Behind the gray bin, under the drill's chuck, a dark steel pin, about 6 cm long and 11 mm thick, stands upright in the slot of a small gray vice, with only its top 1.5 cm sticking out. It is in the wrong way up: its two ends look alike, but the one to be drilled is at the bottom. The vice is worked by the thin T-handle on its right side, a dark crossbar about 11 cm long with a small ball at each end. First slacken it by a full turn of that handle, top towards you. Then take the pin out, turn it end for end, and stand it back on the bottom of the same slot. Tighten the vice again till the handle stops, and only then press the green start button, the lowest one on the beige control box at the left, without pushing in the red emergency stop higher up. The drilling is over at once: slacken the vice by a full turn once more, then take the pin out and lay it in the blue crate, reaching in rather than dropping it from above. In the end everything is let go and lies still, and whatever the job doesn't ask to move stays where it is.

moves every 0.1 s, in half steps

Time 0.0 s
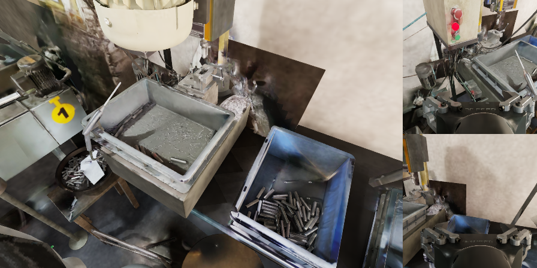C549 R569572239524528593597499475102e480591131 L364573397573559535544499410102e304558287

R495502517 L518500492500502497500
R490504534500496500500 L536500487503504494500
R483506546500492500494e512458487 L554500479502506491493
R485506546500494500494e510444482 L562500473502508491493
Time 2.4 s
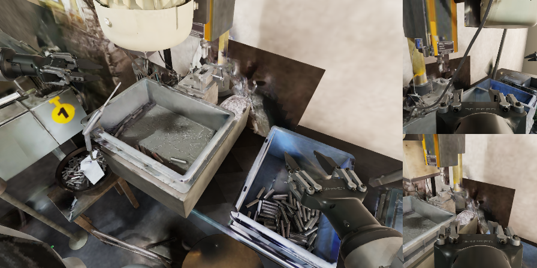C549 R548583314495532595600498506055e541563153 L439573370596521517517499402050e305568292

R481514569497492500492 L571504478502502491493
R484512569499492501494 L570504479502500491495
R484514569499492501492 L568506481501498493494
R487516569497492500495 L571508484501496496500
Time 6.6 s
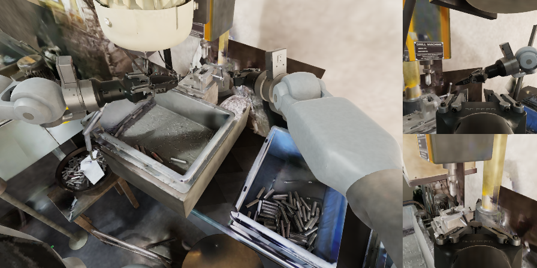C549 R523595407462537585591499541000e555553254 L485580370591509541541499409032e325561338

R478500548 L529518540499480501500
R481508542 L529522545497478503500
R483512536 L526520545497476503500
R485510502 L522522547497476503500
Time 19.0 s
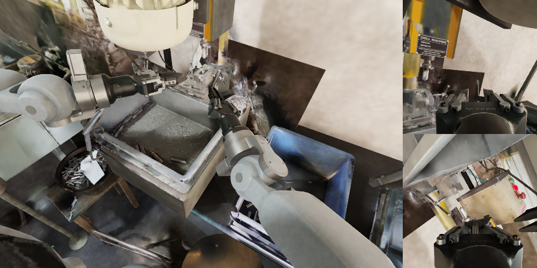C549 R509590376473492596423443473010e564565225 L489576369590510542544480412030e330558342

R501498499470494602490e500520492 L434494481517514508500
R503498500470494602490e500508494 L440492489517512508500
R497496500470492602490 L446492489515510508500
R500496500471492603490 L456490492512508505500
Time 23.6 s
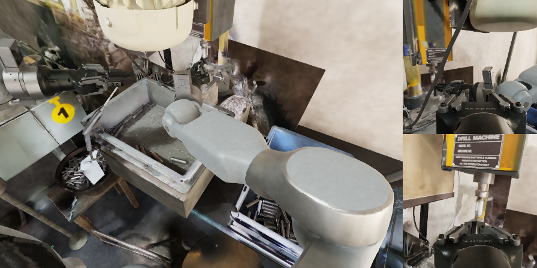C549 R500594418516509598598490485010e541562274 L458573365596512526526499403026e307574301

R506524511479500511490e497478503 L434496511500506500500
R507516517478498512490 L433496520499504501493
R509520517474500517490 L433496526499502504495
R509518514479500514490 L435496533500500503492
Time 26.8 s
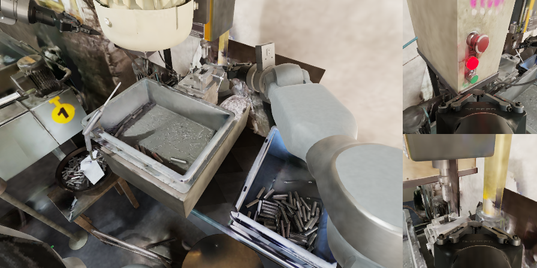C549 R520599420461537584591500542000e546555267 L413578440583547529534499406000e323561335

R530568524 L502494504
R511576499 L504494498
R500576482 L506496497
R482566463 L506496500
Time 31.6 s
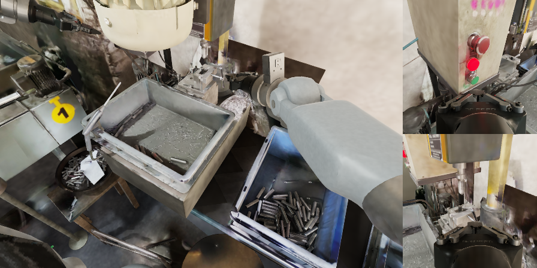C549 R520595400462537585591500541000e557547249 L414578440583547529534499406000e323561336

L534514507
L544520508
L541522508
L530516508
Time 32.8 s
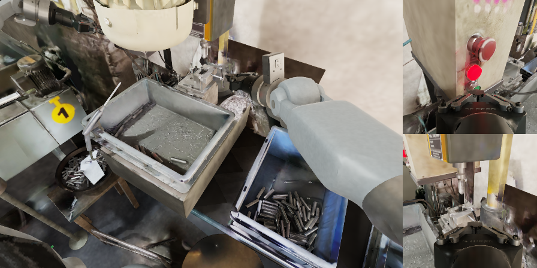C549 R520596400462537585591500541000e556547249 L425581444584547528533498406000e328560341

L502504507
R501498520 L502504507
R505496539 L502504507
R506494556 L493506493
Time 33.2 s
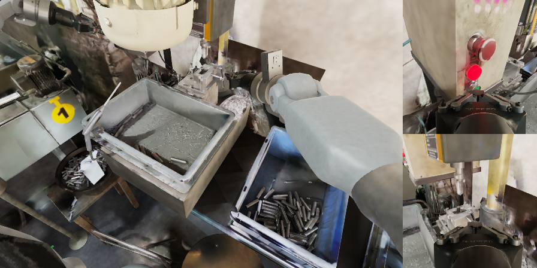C549 R520596405461538584591500542000e554548253 L425581444584547528533499406000e327560340

R506496562 L483506477
R497504557 L471508458501498501514
R491508546 L467508446500498503508
R483506507 L470508444499500501539
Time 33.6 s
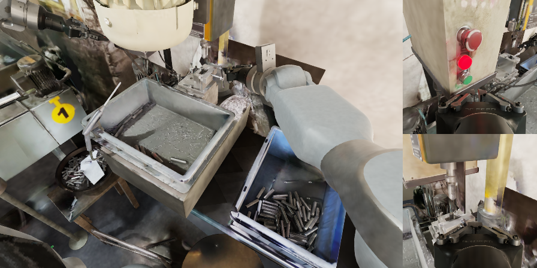C549 R519598414462538584591500541000e550550261 L418582436583547530534499406013e321562332

R477500474 L472506445500502500534
R475506462 L475504453500502500540
R470516462 L479504460500500500533
R468540466 L486502468500500500539
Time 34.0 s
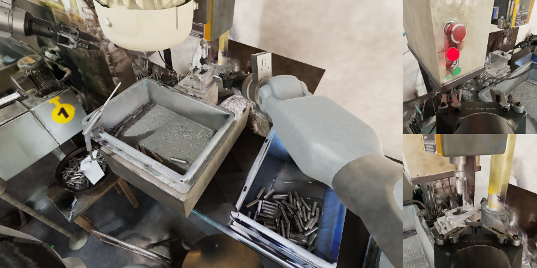C549 R516600408463537585592499540000e553551257 L413583428583547530534499406064e316563324

R470558473 L486504474500500500527
R484572491 L490502478500500500525
R497576506 L490502481499500501514
R517562529 L492502485499500501515
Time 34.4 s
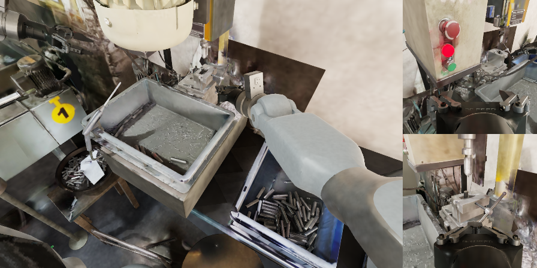C549 R513612407461537584591500542000e552556258 L411583423583547529534499406095e313563321

R532546545 L491500489501500501509
R542516554 L494502495501500501506
R547498558
R544470556
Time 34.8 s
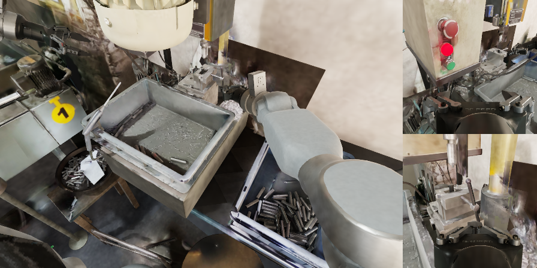C549 R518616416460538583590501543000e547561267 L411583423583547530534499406101e313563319

R542450552
R532430534
R521416519506504500500
R498416496
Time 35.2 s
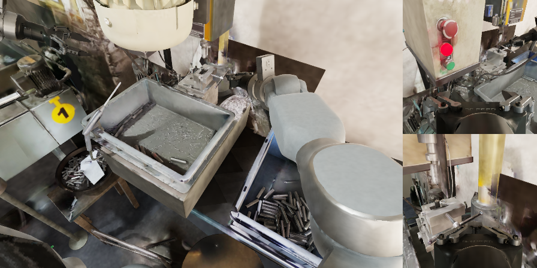C549 R524606420463538584591500541000e545557269 L411583422583548530534500406101e313563319

R482422478
R461446460
R452464449
R454484456
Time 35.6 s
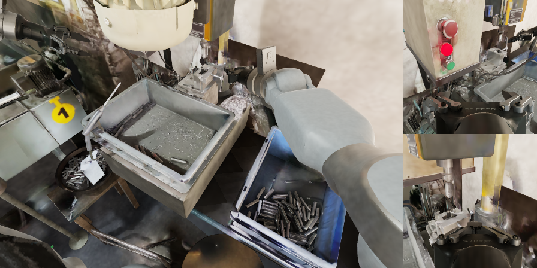C549 R520598413464537585592499539000e551551260 L411583422583548530534500406101e313563319

R460496467
R478492467
R492482461
R485480457500508500514
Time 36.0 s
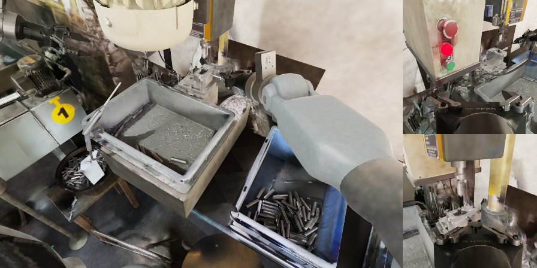C549 R518597406464537586592500539001e554549254 L411583422583548530534500406101e313563319

R475484456501522499509
R438492461501526501515
R425496470503528503509e507508490
R426502498504530501513e490518526
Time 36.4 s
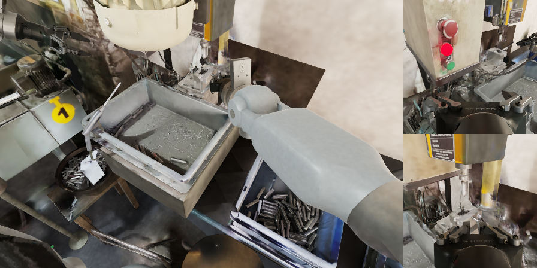C549 R512596400486536592599498516017e556548249 L411583422583548530534500406101e313563319

R437510522504530504508
R449512535503524503509
R465510536503518500505
R483506533503516500500
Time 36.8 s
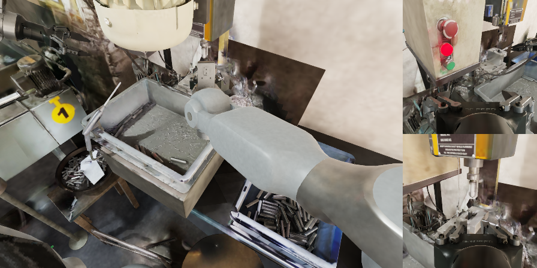C549 R503599407501534594600499499026e551551260 L411583422583548530534500406101e313563319

R492504527501512501500
R493502523501510501500
R498500520501510501500
R494502516501508501500
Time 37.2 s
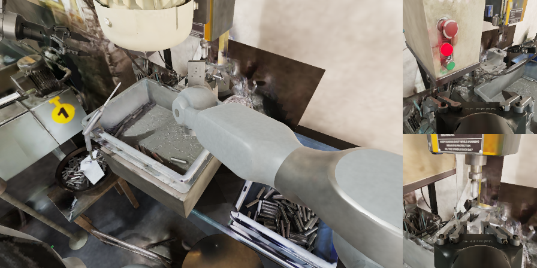C549 R502600411508533594600499492026e547553266 L411583422583548530534500406101e313563319

R498500514503506500500
R498500511501506501500
R501500511501506501500
R498498511501506501500
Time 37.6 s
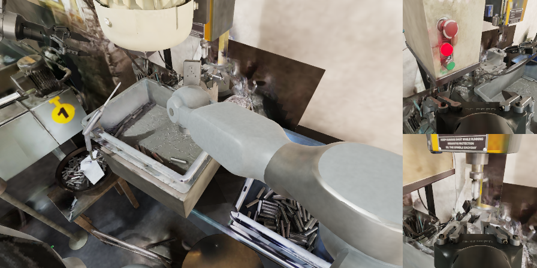C549 R501600413511533594599499489026e545554269 L411583422583548530534500406101e313563319

R498498511
R498498509
R502498504
R503498503
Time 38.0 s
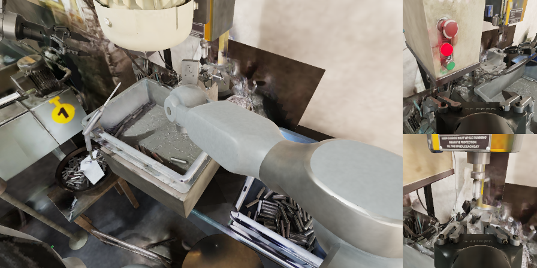C549 R501601414512533594599500488026e543555271 L411583422583548530534500406101e313563319

R503496503
R501496501
R501496501
R501496501
R501496501
R501496501
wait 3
R504504517
R506508532
R508514539500502500494
R508516539500502500494
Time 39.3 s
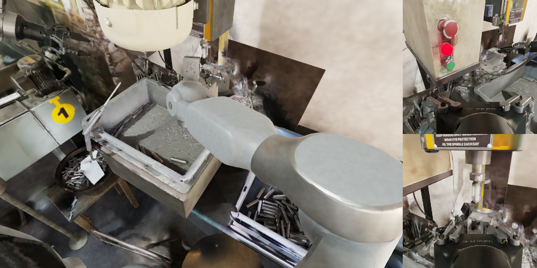C549 R502601420513532594599500487024e541556274 L411583422583548530534500406101e313563319

R504512522500500500475
R505506507499500499478
R503504500499500499488
R500504500499500499490
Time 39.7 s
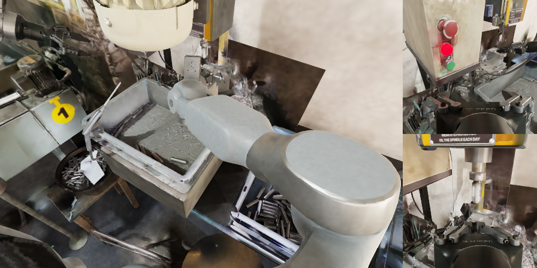C549 R502602422513532594599500486010e539557275 L411583422583548530534500406101e313563319

R500504500499500499490
R500504500500498500490
R498490496507498495490
R497474492514500491490
R489470485522500485490
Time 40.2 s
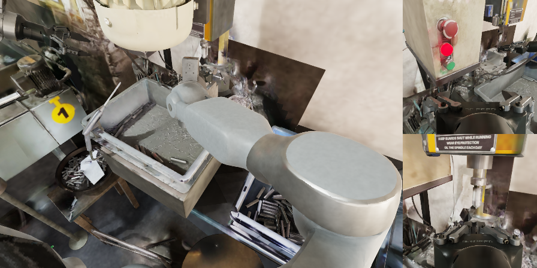C549 R502598421514524596599496486010e540557275 L411583422583548530534500406101e313563319

R488464481530500481490
R486470479522498485490
R488470484515498489490
R491462465508500494490
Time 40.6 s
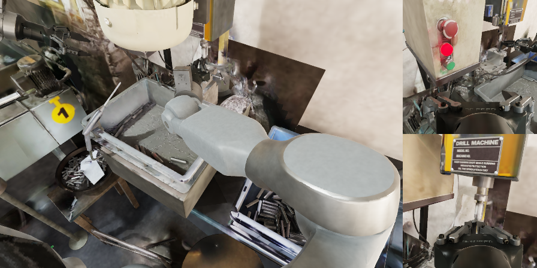C549 R500590418516507598598489485010e541556274 L411583422583548530534500406101e313563319

R489472447
R495482434494498503490
R503490430492500509490
R521496432493504510490e541500448
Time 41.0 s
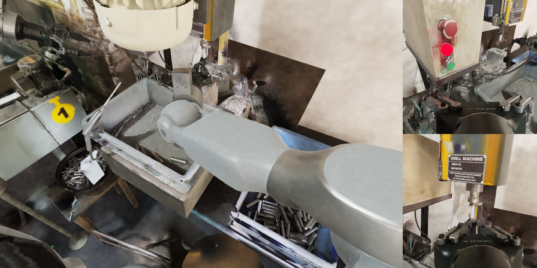C549 R502586405517511598598492483010e547552266 L411583422583548530534500406101e313563319

R525504436492504512490e540506447
R535514437489506512490
R538514440489506512490
R543512447488508508490
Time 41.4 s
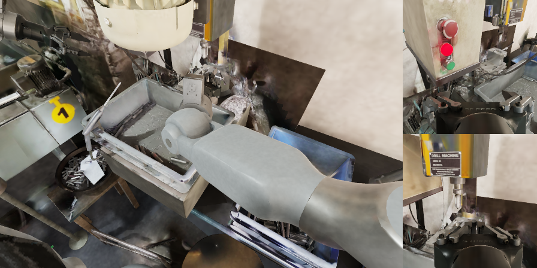C549 R510589393521520596598499479010e554552255 L411583422583548530534500406101e313563319

R548514452486510506490
R552514458483510507490
R555518460483510507490
R558516463485510505490
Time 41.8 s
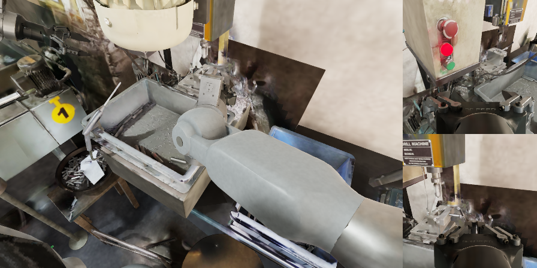C549 R521594384527533590596501471010e558550247 L411583422583548530534500406101e313563319

R558520463482510505490
R559518464482512505490
R558518466483512507490
R556524467483510507490
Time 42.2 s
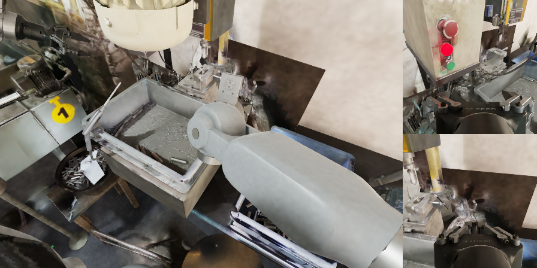C549 R533600377532546583593501463010e560548240 L411583422583548530534500406101e313563319

R561526469485508505490
R558530471485508505490
R556538470483508507490
R552544475483506507490
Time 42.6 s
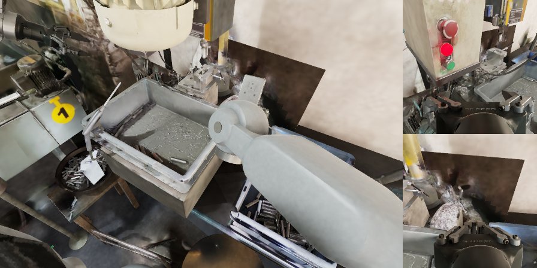C549 R543607371534558575591501458010e562548235 L411583422583548530534500406101e313563319

R554546476485504505490
R553550477486504506490
R551556476485504508490
R548558476485502508490
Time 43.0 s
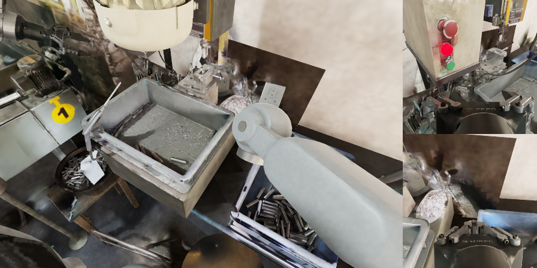C549 R553617367532567567590500457010e563549232 L411583422583548530534500406101e313563319

R550556478485502508490
R551558476485504508490
R550556478485504508490
R548558476483504507490
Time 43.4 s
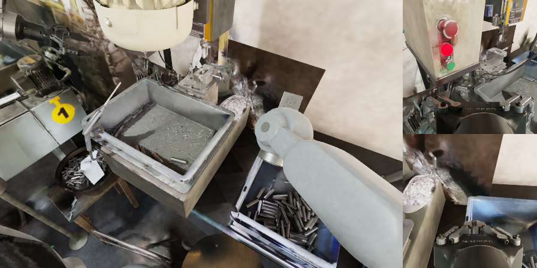C549 R562628362529575559589501455010e563551230 L411583422583548530534500406101e313563319

R551556476483504507490
R548558476485502508490
R546554479486502506490
R532536486490502505490e496488510
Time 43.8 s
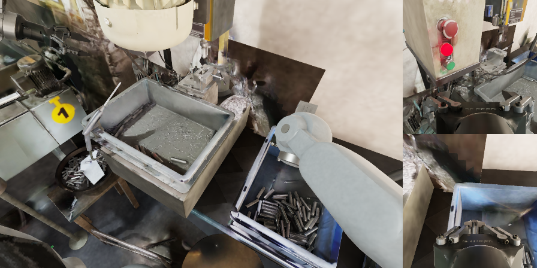C549 R571639358526582551589501454010e563552231 L411583422583548530534500406101e313563319

R525530490492502503490e495482514
R528526490492502503490
R528528487492502503490
R522524488494502503490
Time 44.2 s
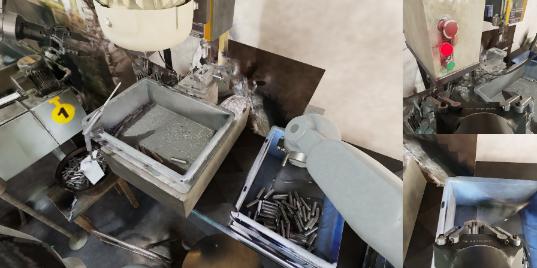C549 R575643356524585546588501453010e562550233 L411583422583548530534500406101e313563319

R514522491494500503490e494482513
R512518492e492474517
R515508495496500499490
R512508495
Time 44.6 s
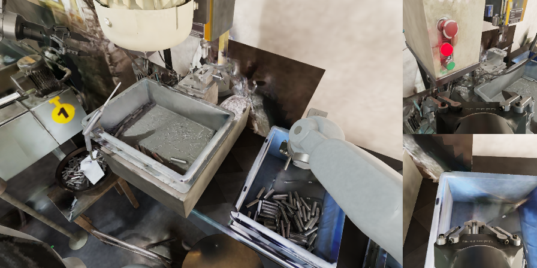C549 R578646355523587544588500453010e561547236 L411583422583548530534500406101e313563319

R508510497
R507510495499500501490e494482513
R505512494496500502490e491476516
R511506497
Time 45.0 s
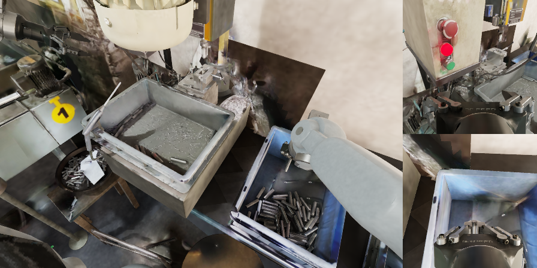C549 R579648354523588542588500452010e560545237 L411583422583548530534500406101e313563319

R508504497
R504504496
R501504496e497490506
R501502496e497490506
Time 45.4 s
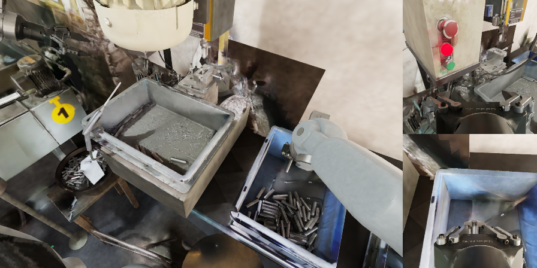C549 R580649354523588542588500452010e560544238 L411583422583548530534500406101e313563319

R500500500
hold
hold
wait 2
R501520501499500501490
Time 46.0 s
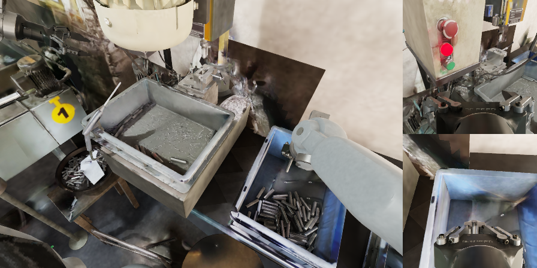C549 R579649354523588542588500453010e560544239 L411583422583548530534500406101e313563319

R504538501
R506558500496500502490
R507566501494500503490e490518534
R509566502494498503490e488518540
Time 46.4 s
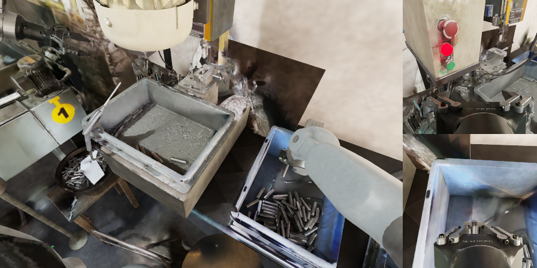C549 R580660355520589540588501453010e559548244 L411583422583548530534500406101e313563319

R513566501
R514568499496500499490
R508570500494500500490
R506564503496500502490
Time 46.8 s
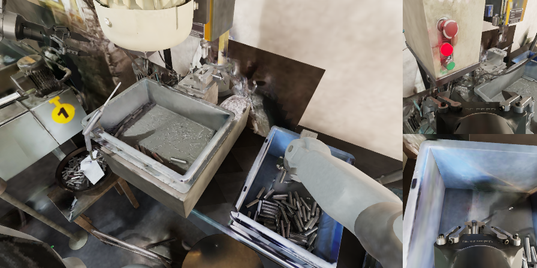C549 R581673356519590538589501453010e557555250 L411583422583548530534500406101e313563319

R509562502496500502490e482526538
R508550500e483516533
R507534498
R506524497
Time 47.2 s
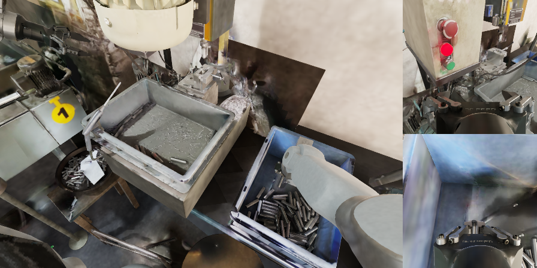C549 R582682356519591537588501453010e554558255 L411583422583548530534500406101e313563319

R501522499
R501512499e494498513
R501506499e493492510
R503498500499498499523
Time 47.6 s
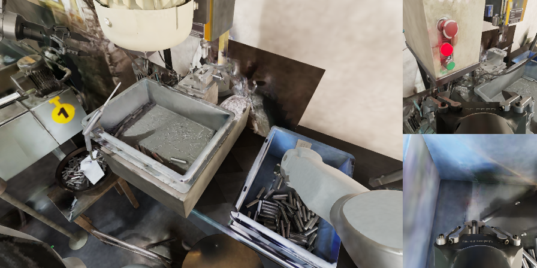C549 R582684356519591537589500454011e553559257 L411583422583548530534500406101e313563319

R503498500500500500523
R503498500500500500519
R501498499500500500505
hold
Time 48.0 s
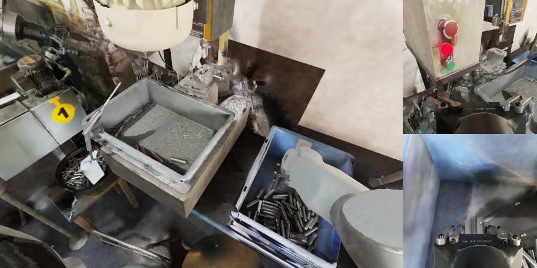C549 R582684356519591537589501454031e553558257 L411583422583548530534500406101e313563319

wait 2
R498482496
R497464494
R494436489501500499511
R488418484504500498511
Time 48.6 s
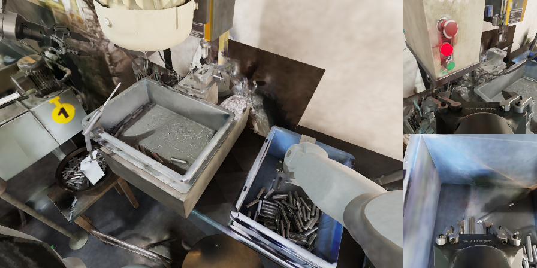C549 R582675354520591537588500453038e555552253 L411583422583548530534500406101e313563319

R484404482508498497525
R481402480508498497520
R478404477508498497530
R479402478508500497520
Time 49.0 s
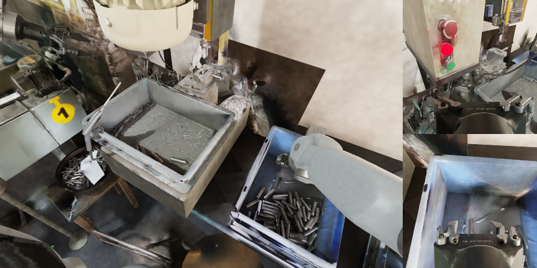C549 R580655350522588542588500453069e558539241 L411583422583548530534500406101e313563319

R479404478508500497529
R481404480508498497520
R484428482506498497520
R487446488504500498511
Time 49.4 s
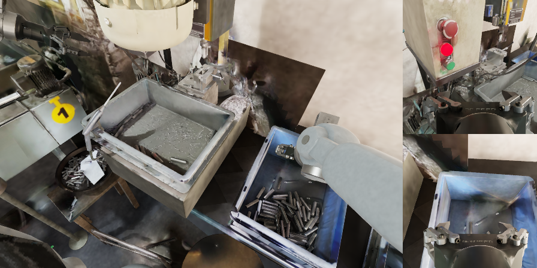C549 R577638346524585547589500454098e558530231 L411583422583548530534500406101e313563319

R490476493503500500506
R496492499
hold
hold
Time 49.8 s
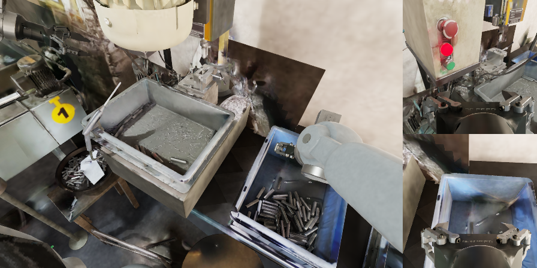C549 R576636346524584548589501454101e558529229 L411583422583548530534500406101e313563319

hold
hold
hold
hold
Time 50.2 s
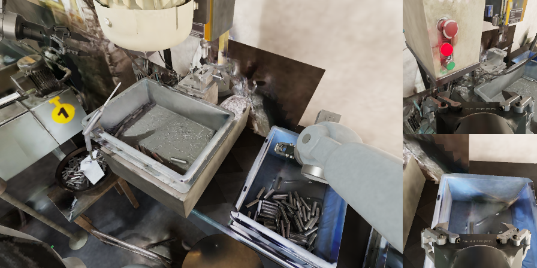C549 R576636345525584548589500454101e558529229 L411583422583548530534500406101e313563319

hold
hold
hold
hold
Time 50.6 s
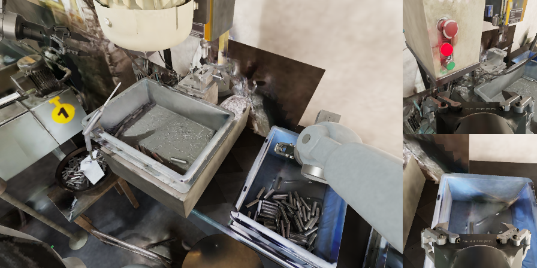C549 R576636345524585548589500454101e558529229 L411583422583548530534500406101e313563319

hold
hold
hold
